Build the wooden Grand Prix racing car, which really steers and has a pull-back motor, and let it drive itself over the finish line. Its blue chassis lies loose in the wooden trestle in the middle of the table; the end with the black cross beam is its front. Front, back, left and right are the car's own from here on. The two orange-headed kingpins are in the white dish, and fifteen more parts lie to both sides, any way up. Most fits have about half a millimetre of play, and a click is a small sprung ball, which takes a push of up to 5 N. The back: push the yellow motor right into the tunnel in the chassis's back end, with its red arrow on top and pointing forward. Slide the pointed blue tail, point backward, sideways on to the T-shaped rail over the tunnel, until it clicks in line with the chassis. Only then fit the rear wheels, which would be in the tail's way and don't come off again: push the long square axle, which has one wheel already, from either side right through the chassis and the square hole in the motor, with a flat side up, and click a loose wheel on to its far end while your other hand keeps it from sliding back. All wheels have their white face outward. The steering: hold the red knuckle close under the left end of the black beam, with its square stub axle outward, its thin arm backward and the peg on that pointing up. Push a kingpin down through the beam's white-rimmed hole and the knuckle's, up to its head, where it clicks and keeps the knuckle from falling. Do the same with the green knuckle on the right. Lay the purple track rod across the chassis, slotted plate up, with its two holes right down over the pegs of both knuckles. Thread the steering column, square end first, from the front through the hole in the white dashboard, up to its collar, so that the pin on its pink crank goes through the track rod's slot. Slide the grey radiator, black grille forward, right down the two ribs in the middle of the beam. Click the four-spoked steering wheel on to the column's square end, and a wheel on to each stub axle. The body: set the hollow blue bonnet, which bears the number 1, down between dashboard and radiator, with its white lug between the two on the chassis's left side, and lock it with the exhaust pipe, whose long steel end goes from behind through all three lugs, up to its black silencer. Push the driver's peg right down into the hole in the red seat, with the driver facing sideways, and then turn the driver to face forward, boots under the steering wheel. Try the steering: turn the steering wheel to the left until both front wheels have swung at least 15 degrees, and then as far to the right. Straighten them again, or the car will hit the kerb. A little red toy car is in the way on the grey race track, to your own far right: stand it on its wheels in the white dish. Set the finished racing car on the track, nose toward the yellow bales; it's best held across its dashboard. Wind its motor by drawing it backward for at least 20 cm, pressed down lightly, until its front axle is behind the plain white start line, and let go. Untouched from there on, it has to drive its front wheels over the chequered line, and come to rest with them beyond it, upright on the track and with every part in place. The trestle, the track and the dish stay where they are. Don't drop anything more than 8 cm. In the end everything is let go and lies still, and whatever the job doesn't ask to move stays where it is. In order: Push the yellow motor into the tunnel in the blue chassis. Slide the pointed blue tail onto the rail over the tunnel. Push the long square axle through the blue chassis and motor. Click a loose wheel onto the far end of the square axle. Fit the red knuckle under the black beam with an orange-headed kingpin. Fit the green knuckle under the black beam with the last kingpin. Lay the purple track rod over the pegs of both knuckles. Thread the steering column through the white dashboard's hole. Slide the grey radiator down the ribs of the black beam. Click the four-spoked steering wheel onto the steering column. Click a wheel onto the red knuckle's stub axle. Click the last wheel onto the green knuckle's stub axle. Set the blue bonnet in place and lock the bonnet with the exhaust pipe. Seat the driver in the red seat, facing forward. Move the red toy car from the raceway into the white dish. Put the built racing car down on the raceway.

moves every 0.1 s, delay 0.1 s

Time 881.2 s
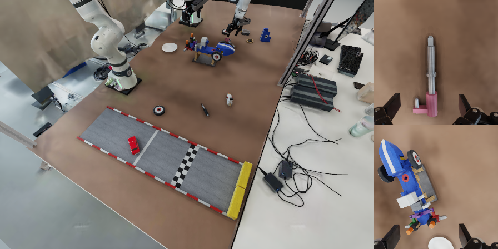C556 R507631532510597520430521431088e383545497 L593703618485599497413485452087e547557687

L499498501
L499498502
L498498501
L498497500
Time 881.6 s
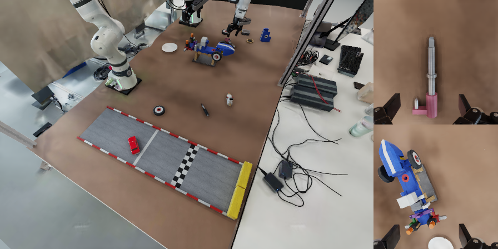C556 R507631532510597520430521432088e383545497 L594703619484599495414484452087e547557688

L498497500
L498497500
L499497501
hold
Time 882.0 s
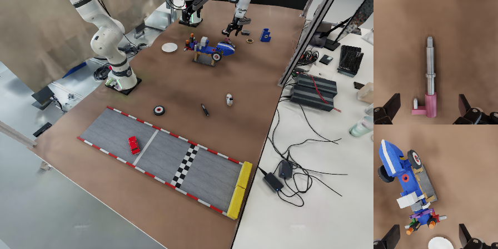C556 R507631532510597520430521432088e383545497 L593702618484599495413484453087e547557688

hold
hold
hold
hold
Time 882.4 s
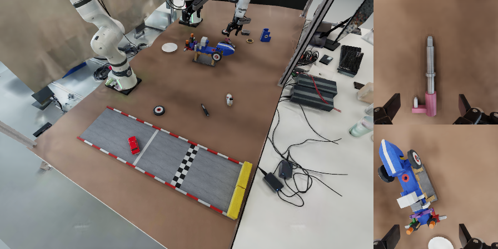C556 R507631532511597520430521432088e383545497 L593702619484599495413484453087e547557688

hold
L500509499501501499460
L499518498501501499460
L500517497501501499463
L500522496501501499473
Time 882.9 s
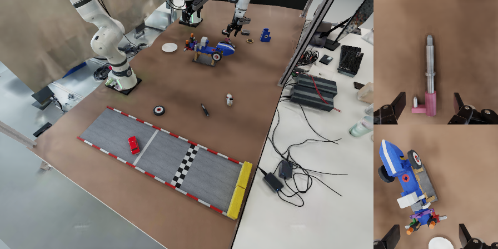C556 R507631532511597520430521432088e383545497 L593703619484599495413484453064e547557688

L500524495501501499483
L500524495501501499493
L501521495
L502519496
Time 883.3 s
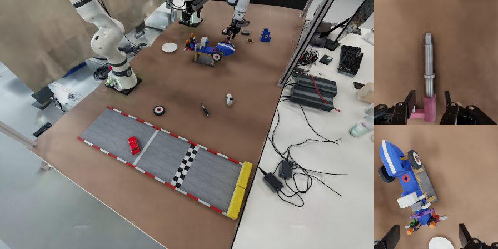C556 R507631532511597520430522431088e383545497 L592708619484599495414484453047e549559686

L503517496
L503517495
L503515495
L503515495
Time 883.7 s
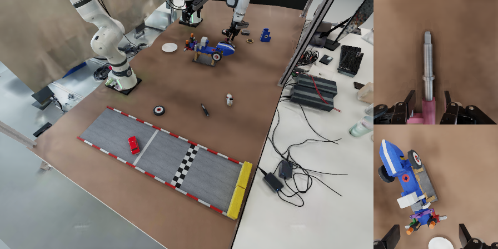C556 R507631532511597520430522431088e383545497 L591711619484599495414483452047e550560685

L503515495
L504513495
L504511495
L504509496501501498482
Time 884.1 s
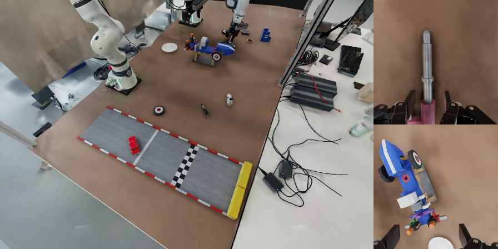C556 R507631532511597520430522431088e383545497 L591712619484599495414483452047e551561684

L505508495501501498482
L505508496501501498485
L505507497501501498495
L505506497
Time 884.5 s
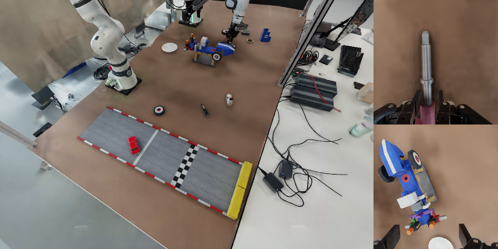C556 R507631532511597520430522431088e383545497 L591714618485599495413484454029e552562683

L504503498
L503501498
hold
hold
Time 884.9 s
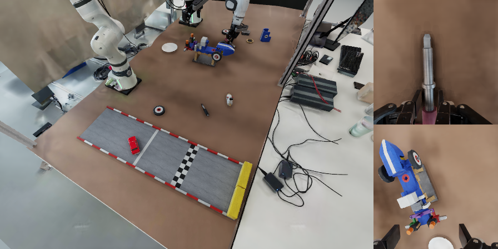C556 R507631532511597520430522431088e383545497 L592715617486599496413485454029e552563682

hold
L499499501
L499499501
L499499502
L499499502500500501471
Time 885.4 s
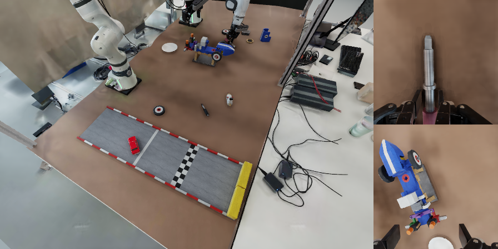C556 R507631532511597520430522431088e383545497 L592715617486599496413485453029e552563682

L499499502500500501471
L499499501500500501473
L499499501500500501483
L499499501500500501486
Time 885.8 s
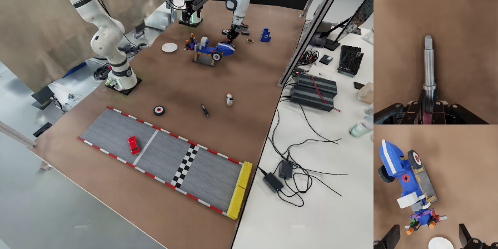C556 R507631532511597520430522431088e383545497 L592715617486599496413485453014e552563682

L499499501500500501486
L499499501500500501486
L499499501
L499499501
L498499501
L498499501
L498499501
L498499501
L498499500
L498499500
L498499499
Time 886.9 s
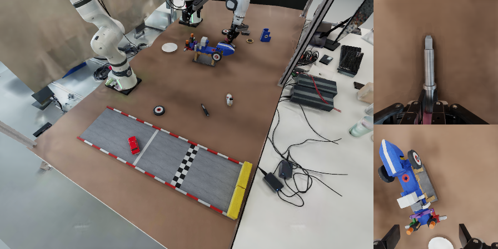C556 R507631532511597520430521431088e383545497 L592715618485599496413485453014e552563682

L498499499
hold
hold
hold
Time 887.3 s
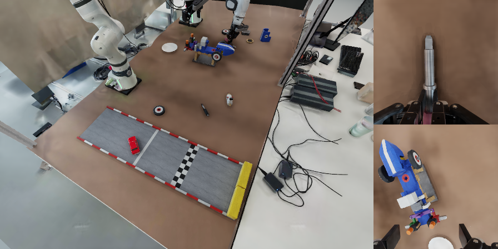C556 R507631532511597520430521431088e383545497 L592715618485599496413485453014e552562683

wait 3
R505496512501501500500 L500484499
R510492524502502501500 L499469499499500501490
R512490528503502501500 L499465499
R516488537504505502500 L493459496498499506490
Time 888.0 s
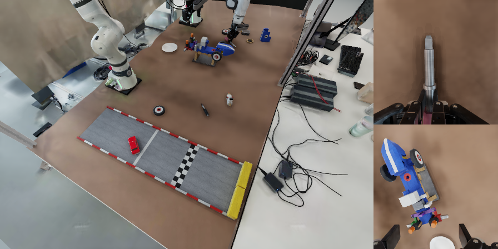C556 R508630535511597521431523432088e385545496 L592710617484599495413483453014e550560684

R519487542504507502500 L488459494496498510490
R520486545504508503500 L484460492495498513490
R522486547504509503500 L484462489494498515490
R523486547502510504500 L483464487494498516490
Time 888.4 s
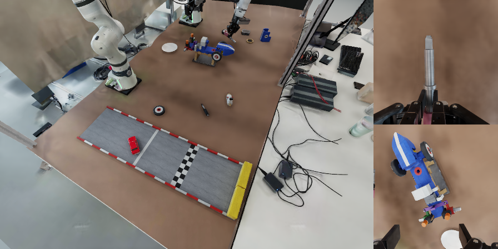C556 R512626547511596525427525437088e390545496 L587697615473596490417471453014e546556689

R524487544501510503500 L483467486494498516490
R525489544499510503500 L482468484494498516490
R525489545498510503500 L481469483494498516490
R525490544497510502500 L482470483494497516490
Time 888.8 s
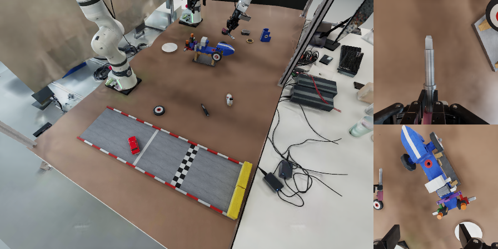C556 R517623560512596525421524443088e399546496 L580687610457589483424454454014e545554692

R526490545496510501500 L481471483494497516490
R526491545495510500500 L481471483494497516490
R526492544494510500500 L481472483495497516490
R526495544493510499500 L481472483495497516490
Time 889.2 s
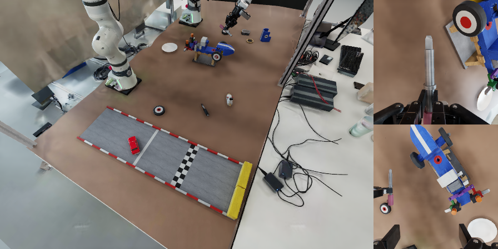C556 R523621573516597519417524449088e410549497 L572678605443579476434439456014e545554693

R527497543493510498500 L481472482495497517490
R527499541493509497500 L482473483495497516490
R527508536493508496500 L480472482494497517490
R528517531493508496500 L478472480494497519490
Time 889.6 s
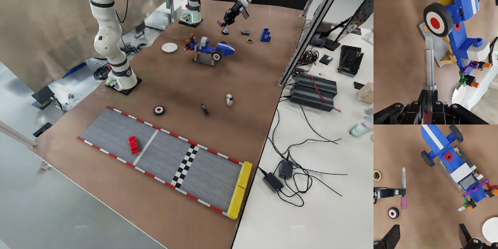C556 R529622587522597512415525453088e422554500 L565668600432566469446426459014e545554694

R525519522494507496500 L482477483495497517490
R521520512496506498500 L481477482495497517490
R517518504497504499500 L480477480495497518490
R515512499498504499500 L483481481496497517490
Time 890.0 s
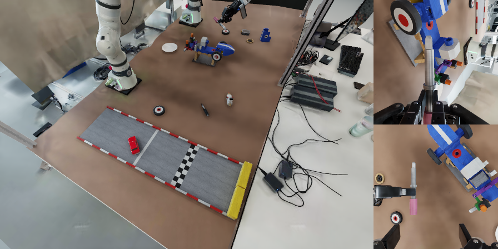C556 R533630593524597508415525454088e429559504 L556658595422551463461415464014e546554694

R512505497499503499500 L484482481496498517490
R510499499499503498500 L486484483497498516490
R508495499499503498500 L487486484497498515490
R508493499499503498500 L490489486498498513490
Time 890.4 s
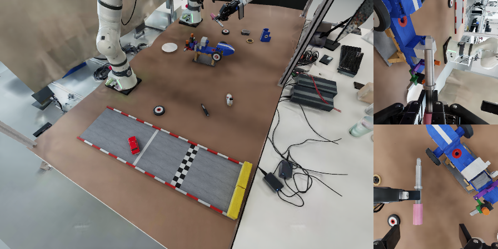C556 R535633593523597507414524454088e431560505 L549651590416537459475408469014e547555694

R507493499499503498500 L493493488499498510490
R507494498499503498500 L495496490500499507490
R505496498 L497498492500499505490
R503498499 L498499493501499505490
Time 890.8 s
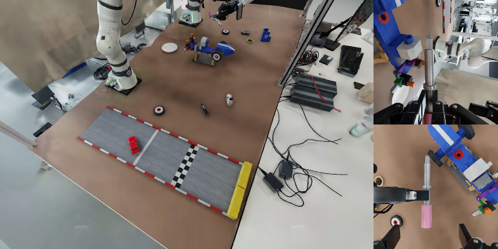C556 R536632593526596506414526456088e432560505 L546647587414529457482406471014e548555693

L499499494501499504490
L499500494501499504490
R498500498 L499500495502499504490
R498500498 L499502496502499504490
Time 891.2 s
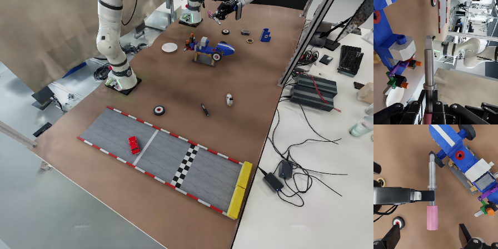C556 R537631593526596506414526457088e432561505 L544645585414526456485405473014e547555693

R498500499 L501504497502499503490
R499500499 L503505498503499502490
L503506499503500502490
L504507500503500502490
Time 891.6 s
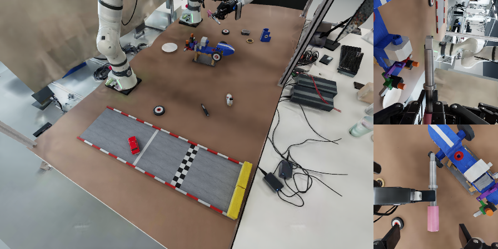C556 R537632593525597505414525456088e432561505 L543644584414525456486405473014e548555693

L504507500503500502490
L504507499503499502490
L504507499503499502490
L504505499503500501490
L503503499
L502502499
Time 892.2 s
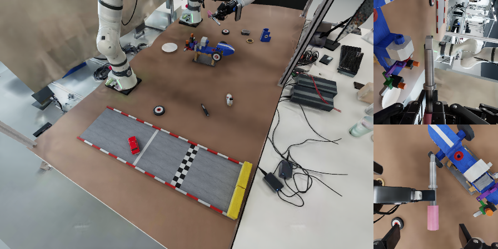C556 R537632593525597505414525456088e432561505 L544646584413524456488405472014e549556692

hold
L500502501
L499502502
L499502502
